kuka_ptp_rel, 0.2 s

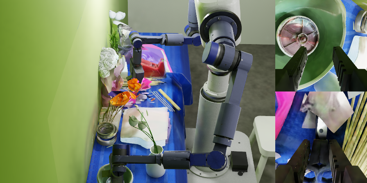R joints -79 92 72 -98 -1 96 0, 367 -189 21, 2 1 -100, 31 -95 0, 19. L joints 60 44 -66 -75 -88 71 -6, 405 527 108, 14 -61 -78, 13 -77 62, 28. Camera 221 1793 1552, 5 -78 -62, -100 -7 0

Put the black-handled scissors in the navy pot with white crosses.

R: PTP_REL {A1 -0.43, A2 -0.13, A3 -0.29, A4 -1.64, A5 -0.43, A6 4.82, A7 0.09}
R: GRIP(7.8)
L: PTP_REL {A1 -0.28, A2 -4.10, A3 3.23, A4 -11.94, A5 8.64, A6 -0.26, A7 -6.06}
L: GRIP(27.6)
